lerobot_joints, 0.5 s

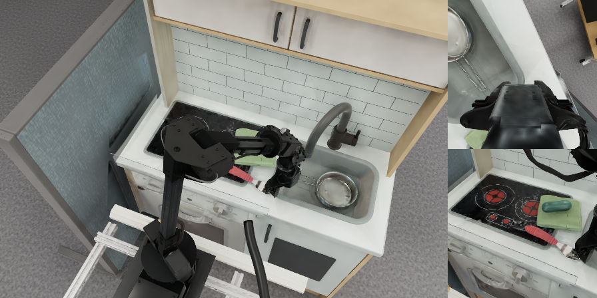R joints -29 13 28 1 52 86, 250 -145 105, -3 3 -100, -89 45 4, 33. Camera -183 -186 859, 52 21 -82, 38 -92 0
{"j1.pos": -29.2, "j2.pos": 13.4, "j3.pos": 27.8, "j4.pos": 0.5, "j5.pos": 52.2, "j6.pos": 85.9, "grip.pos": 65}

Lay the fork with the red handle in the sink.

{"j1.pos": -11.7, "j2.pos": 8.6, "j3.pos": 34.9, "j4.pos": 0.5, "j5.pos": 48.7, "j6.pos": 85.6, "grip.pos": 66}
